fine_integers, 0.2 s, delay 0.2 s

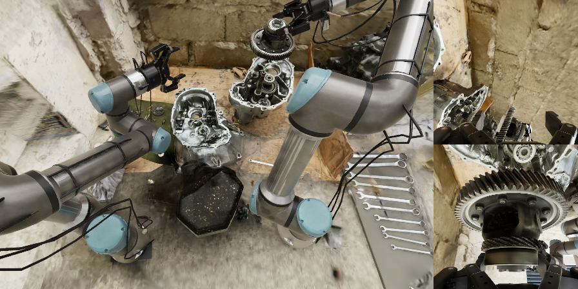R 610 -274 457, 4 90 -43, -100 5 0, 75. L 517 67 408, 67 -70 -22, 39 9 92, 88. Camera -135 -19 986, 48 -2 -88, -7 -100 -2
61030,-27375,45738,-14863,15557,9359,7468,51673,6654,40769,15314,9529,2957,8760

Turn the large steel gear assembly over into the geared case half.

63021,-29333,43627,-14519,15720,9105,3409,52361,10140,39731,14430,13634,1113,8760
